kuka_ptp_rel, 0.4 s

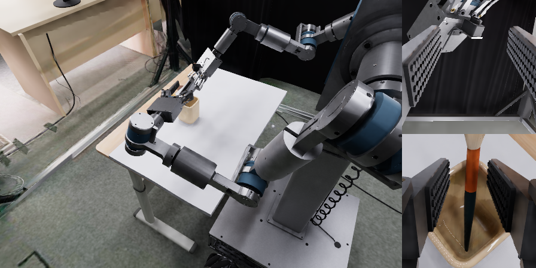R joints 140 -90 -113 -65 36 75 -27, 592 -7 164, 40 49 -77, 77 -64 0, 29. L joints -108 -99 84 -90 -70 86 -117, 529 74 293, 21 -97 -15, 96 24 -16, 51. Camera 87 703 856, 35 -58 -73, -86 -51 0

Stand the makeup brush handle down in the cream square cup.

R: PTP_REL {A1 -0.01, A2 0.63, A3 0.36, A4 -2.27, A5 0.18, A6 1.95, A7 0.64}
R: GRIP(55.9)
L: GRIP(52.1)
